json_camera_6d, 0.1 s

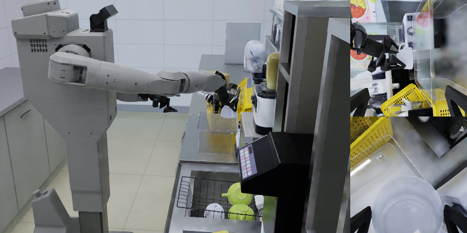R 297 -44 2148, 37 69 62, 70 22 -67, 84. L 10 -76 2201, 87 30 -40, -12 91 40, 89. Base. Head 0 55. Camera 915, 0 -94 -34
{"right": {"position": [0.297, -0.044, 2.148], "rotation": [0.605, -0.688, 0.402, 0.703, 0.225, -0.674], "gripper": 0.084}, "left": {"position": [0.010, -0.076, 2.201], "rotation": [-0.483, 0.295, -0.825, -0.125, 0.909, 0.398], "gripper": 0.089}, "base": [0.000, 0.000, 0.000], "head": [0.000, 0.957]}

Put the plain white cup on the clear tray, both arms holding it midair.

{"right": {"position": [0.293, -0.037, 2.153], "rotation": [0.604, -0.687, 0.405, 0.707, 0.227, -0.670], "gripper": 0.044}, "left": {"position": [0.010, -0.076, 2.201], "rotation": [-0.482, 0.295, -0.825, -0.124, 0.909, 0.397], "gripper": 0.090}, "base": [0.000, 0.000, 0.000], "head": [0.000, 0.957]}
